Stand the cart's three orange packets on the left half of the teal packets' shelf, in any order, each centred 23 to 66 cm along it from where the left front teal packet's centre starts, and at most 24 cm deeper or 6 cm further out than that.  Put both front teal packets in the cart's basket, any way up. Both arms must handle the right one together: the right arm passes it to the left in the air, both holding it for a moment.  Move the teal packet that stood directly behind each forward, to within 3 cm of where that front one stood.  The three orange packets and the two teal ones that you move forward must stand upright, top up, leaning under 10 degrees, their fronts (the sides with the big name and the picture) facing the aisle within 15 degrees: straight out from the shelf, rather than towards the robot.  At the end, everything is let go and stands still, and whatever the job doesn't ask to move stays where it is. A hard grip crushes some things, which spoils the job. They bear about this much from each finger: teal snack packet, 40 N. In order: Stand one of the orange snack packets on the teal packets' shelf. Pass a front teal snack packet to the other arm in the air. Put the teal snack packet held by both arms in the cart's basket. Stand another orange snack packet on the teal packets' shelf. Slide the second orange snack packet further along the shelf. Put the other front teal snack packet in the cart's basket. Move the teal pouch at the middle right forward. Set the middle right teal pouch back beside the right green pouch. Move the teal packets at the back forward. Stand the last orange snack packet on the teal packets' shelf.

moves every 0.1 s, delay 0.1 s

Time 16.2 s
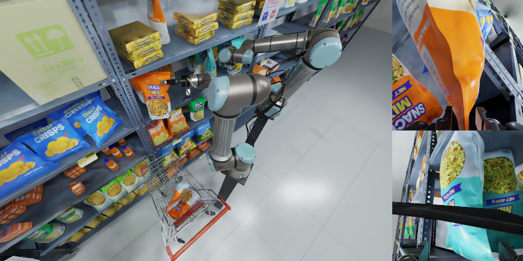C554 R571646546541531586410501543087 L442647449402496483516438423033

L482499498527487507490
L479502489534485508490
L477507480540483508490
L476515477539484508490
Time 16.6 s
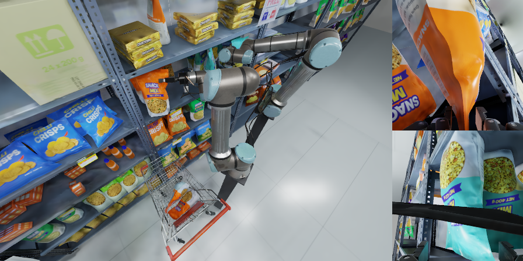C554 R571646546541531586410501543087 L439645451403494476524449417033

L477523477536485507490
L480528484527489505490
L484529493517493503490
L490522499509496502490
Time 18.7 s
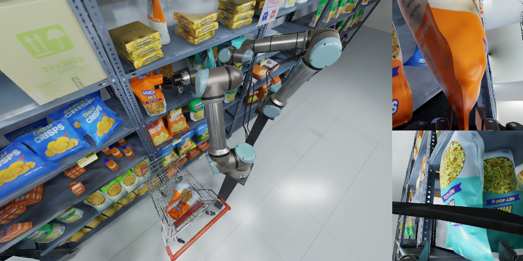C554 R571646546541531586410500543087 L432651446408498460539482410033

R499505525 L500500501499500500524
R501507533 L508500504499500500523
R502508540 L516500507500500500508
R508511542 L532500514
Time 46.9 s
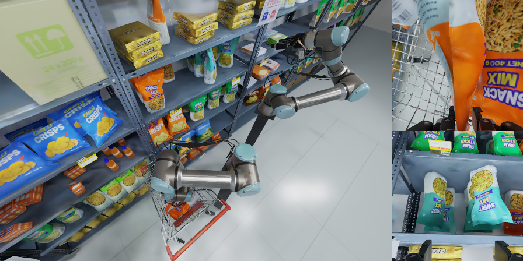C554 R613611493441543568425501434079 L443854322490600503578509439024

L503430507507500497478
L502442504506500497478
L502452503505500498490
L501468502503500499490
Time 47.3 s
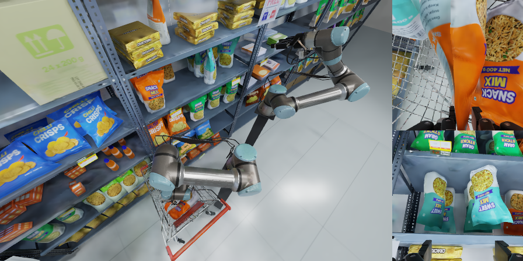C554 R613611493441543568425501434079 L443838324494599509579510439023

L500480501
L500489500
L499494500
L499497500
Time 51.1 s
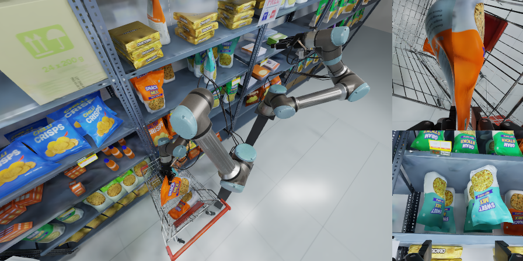C554 R613611493441543568425501434079 L449768337503579439584465458022

L524413576480521505490
L526415578481522507490
L526416579483523508490
L527416579484524510490
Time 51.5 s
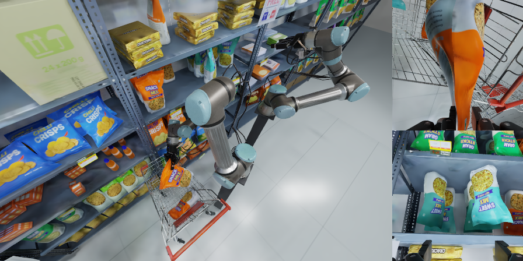C554 R613611493441543568425501434079 L455747355488567427577460451022

L528417580486525511490
L528417581488525513490
L529418581489525514490
L530418581491526515490
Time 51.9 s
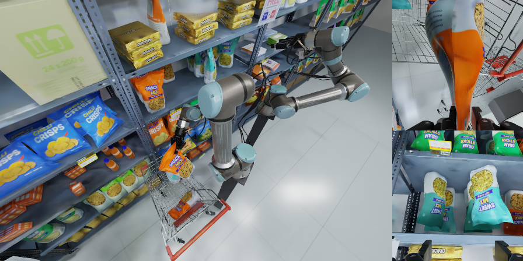C554 R613611493441543568425501434079 L461727374468556424570460441022

L531418581492526515490
L533418581494527516490
L535419581495527516490
L537419580497527517490
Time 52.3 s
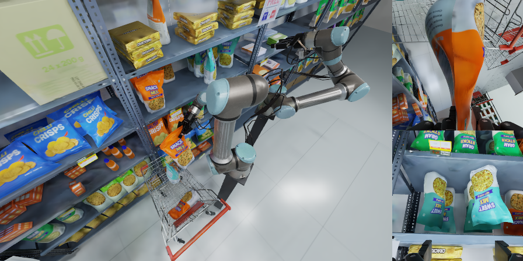C554 R613611493441543568425501434079 L468708394446545429561463429022

L539419580498528517490
L541420579500528517490
L543420579501529517490
L545420578503529516490
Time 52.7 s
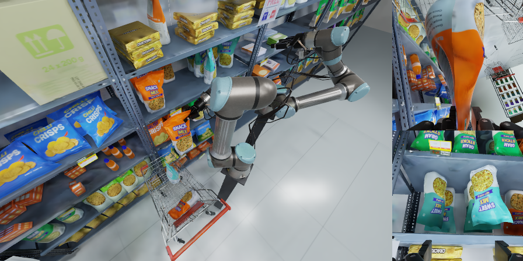C554 R613611493441543568425501434079 L477689413425535443548469418022

L547421578504529516490
L550421576505530515490
L552422575505530514490
L551427570506529513490
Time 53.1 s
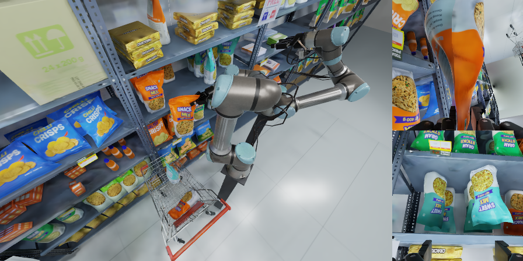C554 R613611493441543568425501434079 L488670432410525464530477408022

L550431565506527512490
L545440556506524510490
L540448548505521508490
L532460537504517506490
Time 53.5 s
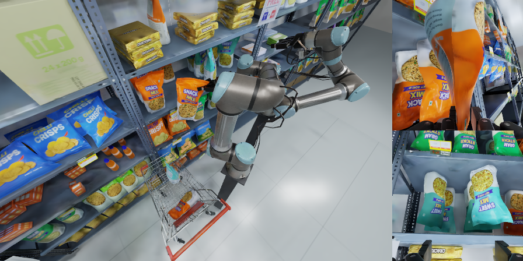C554 R613611493441543568425501434079 L500654448402516487511483402022

L525469528503513504490
L517480518502509503490
L510487511501505502490
L506493506501503501490
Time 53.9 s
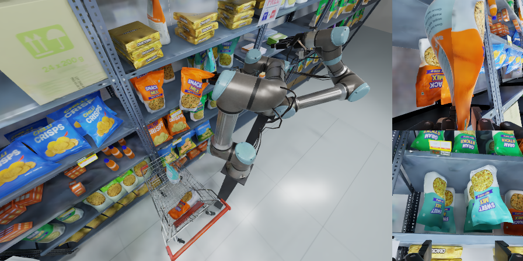C554 R613611493441543568425501434079 L506646455401512499499486401022

L503496503
L501498501
hold
hold
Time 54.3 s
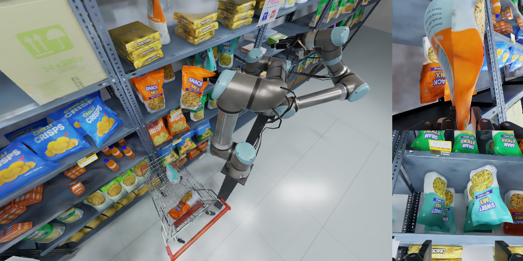C554 R613611493441543568425501434079 L507645456401512501498487401022

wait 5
L495503502497497499490
L490505504495495499490
L479510510491491498490
L470514515487488496490
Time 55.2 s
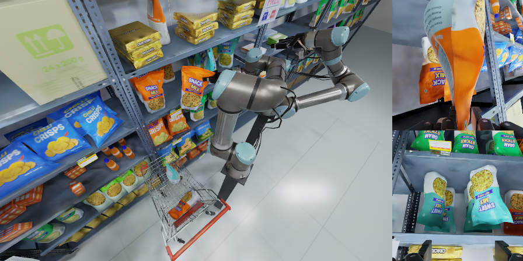C554 R613611493441543568425501434079 L506645457401512499499485401022

L458516525485487495490
L448516534483487494490
L443510544488489495490
L440505551493492496490
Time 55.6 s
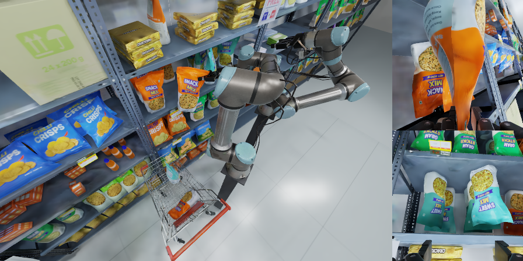C554 R613611493441543568425501434079 L498648462402515488508474404022

L439498550504492497490
L439493547514492498490
L445496539518491499490
L451502532520491499490
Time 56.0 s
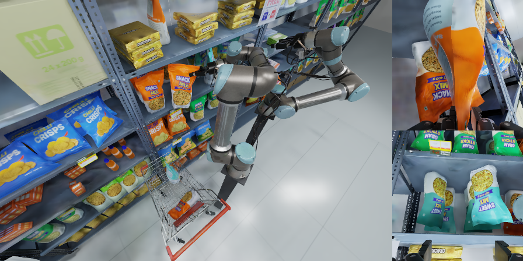C554 R613611493441543568425501434079 L484649474404518481514474405022

L463509524515493500490
L473515519510496500490
L483514513505498500490
L490510508
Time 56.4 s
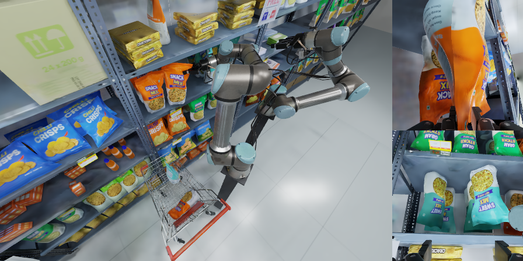C554 R613611493441543568425501434079 L474650480405521478520486403022

L494506505
L497503503
L498502502
L499502501
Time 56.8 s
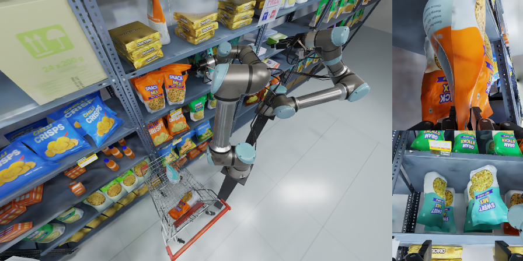C554 R613611493441543568425501434079 L472652481405522478520488403022

hold
hold
hold
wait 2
L500499500500499500534
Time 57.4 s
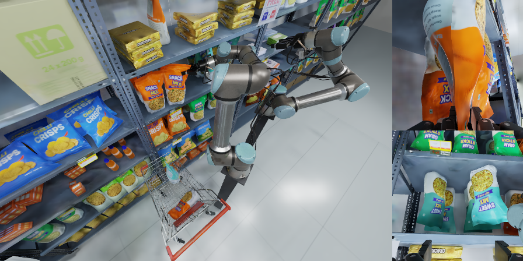C554 R613611493441543568425501434079 L472652482405522478520488403022

L500499500500499500534
L501499500500500500534
L501499500500500500534
L505499502500501502533
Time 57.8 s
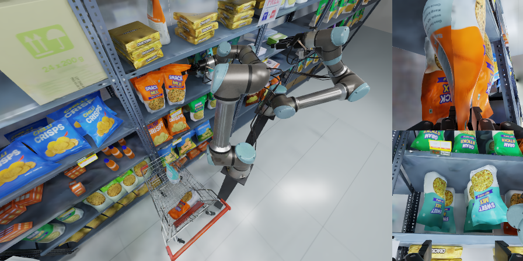C554 R613611493441543568425501434079 L472652482405521477520488403032

L509498503500502504516
L518496508499504508500
L525494512499507512500
L531492515498508515500
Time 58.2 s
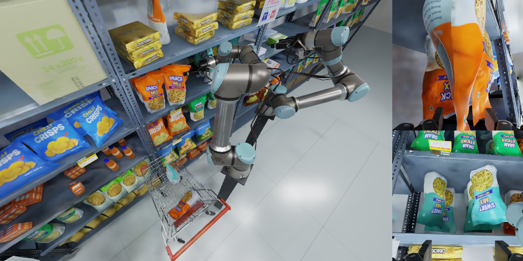C554 R613611493441543568425501434079 L474651482404518478520488403056

L536491517498510517500
L538491518497510518500
L540490519497511519500
L540490520497511519500
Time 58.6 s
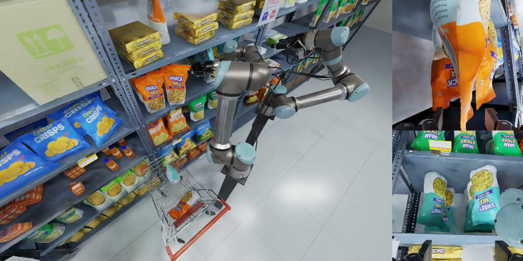C554 R613611493441543568425501434079 L482649486401505485515489402056

L541490520497511520500
L539502510500509515500
L536515500503507511500
L525527488506503502500
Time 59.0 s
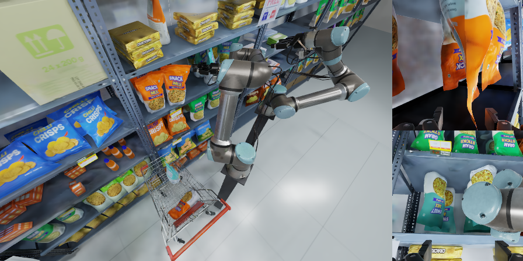C554 R613611493441543568425501434079 L491648490401489493508489401056

L514536477508500495500
L503540472508497489500
L496541469508495485500
L491541470507495482500
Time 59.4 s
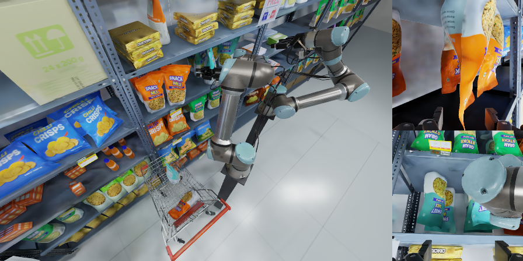C554 R613611493441543568425501434079 L495655485401491493507494400056

L489541471506495481500
L487540473506496480500
L487540474505497479500
L487539476505499479500
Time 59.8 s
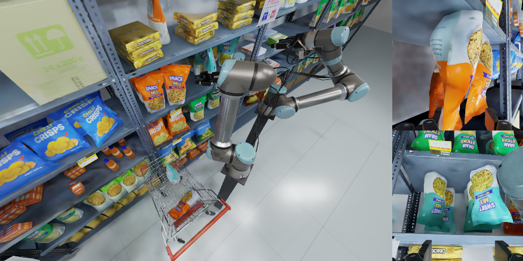C554 R613611493441543568425501434079 L493665478401507489511498401056

L487539477504501478500
L487539478504503478500
L487538479504505478500
L488537480504507479500
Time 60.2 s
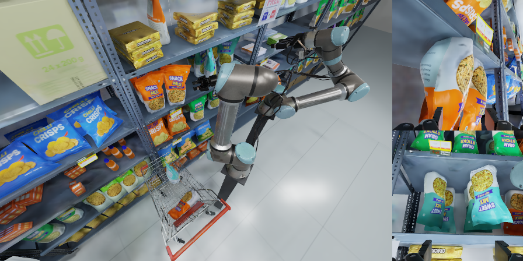C554 R613611493441543568425501434079 L490675473404525489512500401056

L488536481504509479500
L488534482504511480500
L488533483504513481500
L488531484504516482500
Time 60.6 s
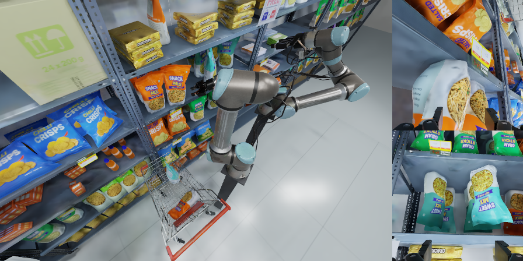C554 R613611493441543568425501434079 L487683468409542496505502400056

L488529485505517484500
L488527485505519486500
L488524485506521487500
L487521485506523490500
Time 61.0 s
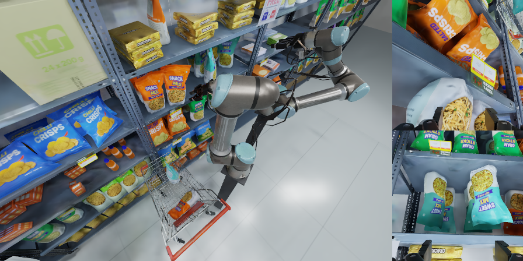C554 R613611493441543568425501434079 L484691465417554509493505400056

L487519484507524492500
L487515484507525495500
L487512483507526498500
L487509481507527502500
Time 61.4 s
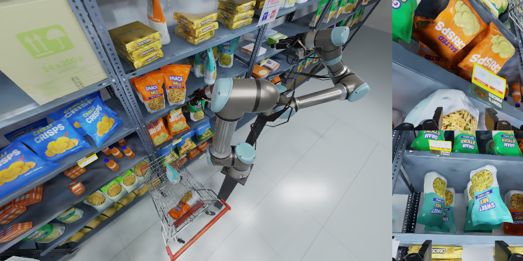C554 R613611493441543568425501434079 L481696462425560528474512404056

L487507480506528505500
L487504478506528509500
L487502477506528512500
L486500476505528516500
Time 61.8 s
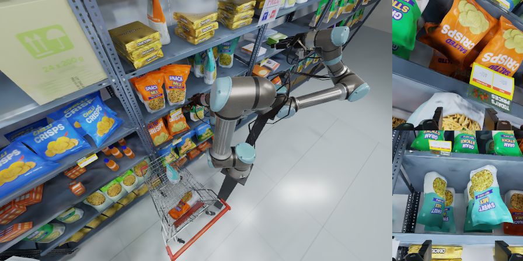C554 R613611493441543568425501434079 L478698457432556547453516413056

L486499476504528519500
L480502484503527523500
L474505491503526526500
L470511509502519521500
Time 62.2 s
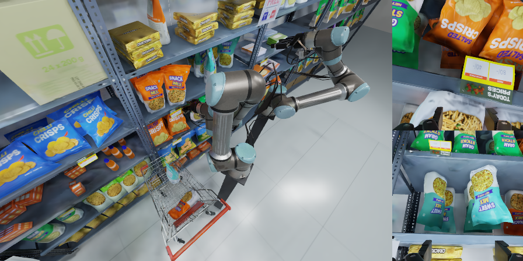C554 R613611493441543568425501434079 L474699453438545564433511427056

L467515524502513516500
L475512533501507510500
L484509538500504505500
L493505538500502503500
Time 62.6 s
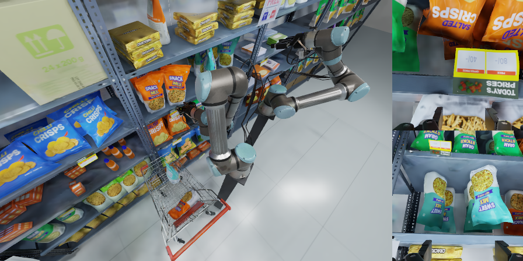C554 R613611493441543568425501434079 L467702457441535573423502436056

L498502537
L501501537
L501501536
L500501536
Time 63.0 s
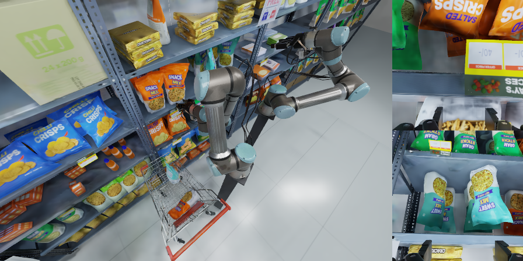C554 R613611493441543568425501434079 L466702466441534573422500437056

L498501535
L493501533
L488501531
L484501529
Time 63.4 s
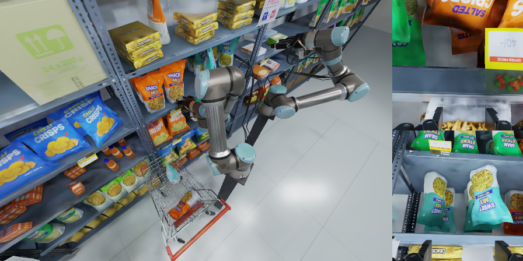C554 R613611493441543568425501434079 L465703475441534573422500437056

L481501527
L479501526
L478500526
L477500525
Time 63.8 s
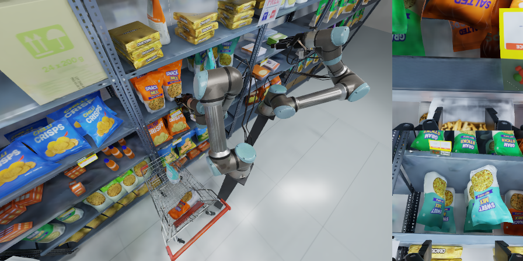C554 R613611493441543568425501434079 L461703482441534573422500438056

L477500525
L477501525
L477501526
L478501524
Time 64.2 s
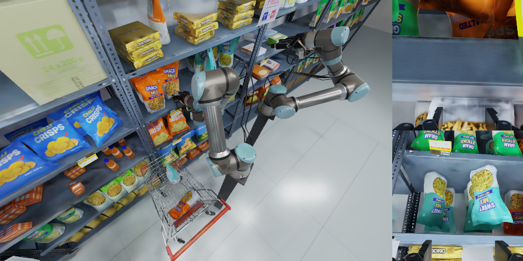C554 R613611493441543568425501434079 L456702488441534573422500438056

L480501522
L485501516
L490501510
L494501505
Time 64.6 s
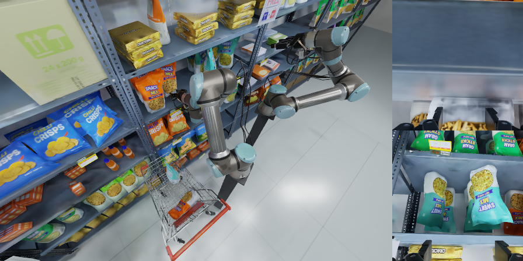C554 R613611493441543568425501434079 L451702494441534573422500438056

L497501502
hold
hold
hold
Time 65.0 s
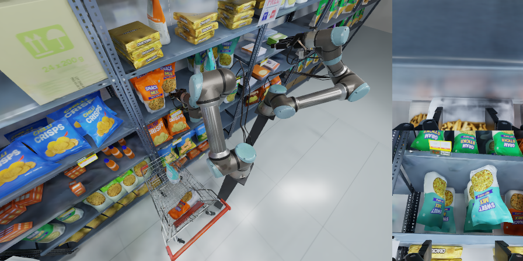C554 R613611493441543568425501434079 L450703495441534573422500438056

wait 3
L505498494500500500532
L509495488500500500532
L519489479500501500532
L529483472501502499532
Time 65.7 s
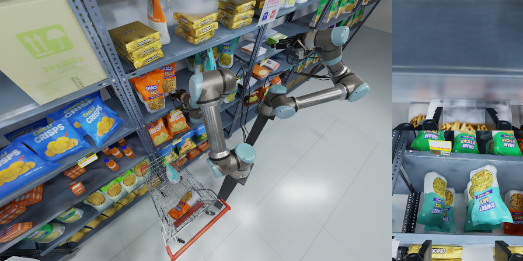C554 R613611493441543568425501434079 L450703493441535573422500437060

L543470477502507499524
L556458484504512498508
L568445496505519498500
L577435504506524498500
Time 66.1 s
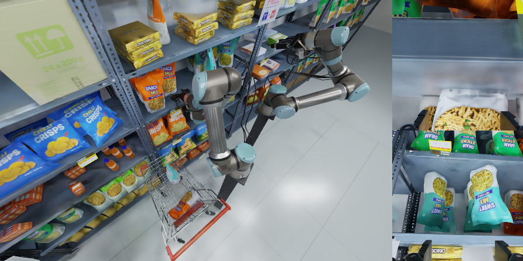C554 R613611493441543568425501434079 L459697488445534576419501441088

L583430510507527498500
L587426513508529498500
L588424514508530499500
L589423515509531499500
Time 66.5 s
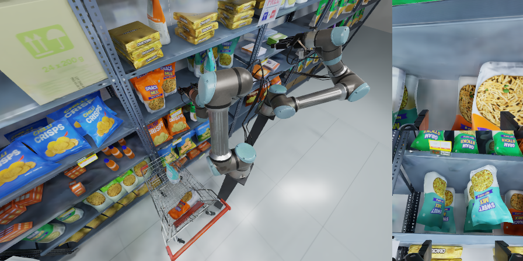C554 R613611493441543568425501434079 L478681490463530588409505460088

L590423515509531500500
L590424515509531500500
L586428517508529500500
L581432518508528500500
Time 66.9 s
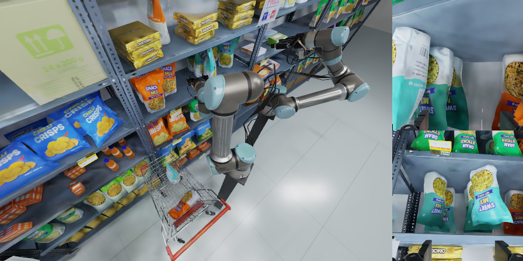C554 R613611493441543568425501434079 L499663493487524596402508484088

L565448526506522500500
L550463533505517500500
L533478534503511500500
L521489534502506500500
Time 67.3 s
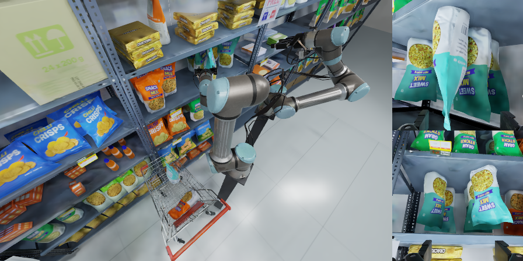C554 R613611493441543568425501434079 L515650499505519598400508504088

L513496525501503500500
L507498517
L504499510
L502499505
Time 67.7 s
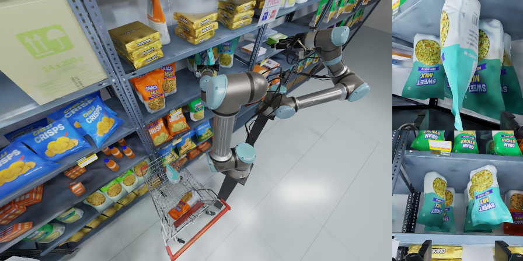C554 R613611493441543568425501434079 L519648505509518598401508508088

L502499503
L502499502
L501499501
hold
